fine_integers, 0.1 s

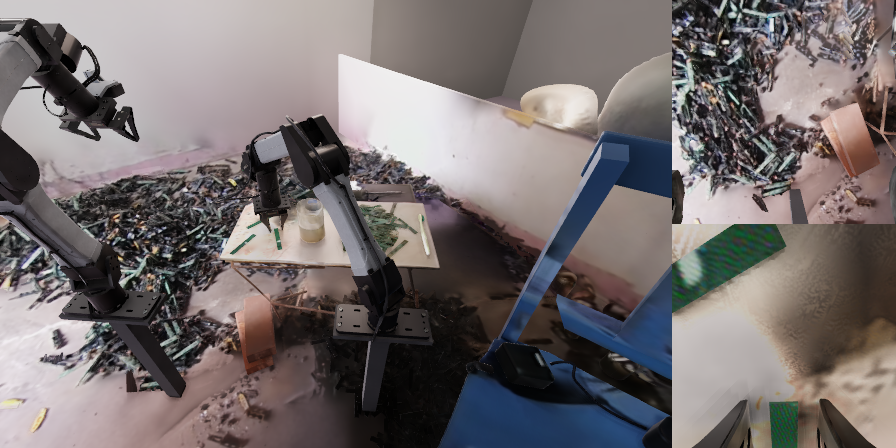R 307 0 13, -1 -1 -100, 34 -94 1, 33. L 273 351 305, 45 -1 -89, -1 -100 1, 98. Camera -396 -239 599, 78 6 -63, 8 -100 0
30666,-35,1318,30863,5402,-229,3289,27276,35134,30518,30465,-118,7228,9820

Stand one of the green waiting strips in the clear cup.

30416,-136,727,30874,5395,-334,0,27289,35133,30528,30462,-122,7241,9820
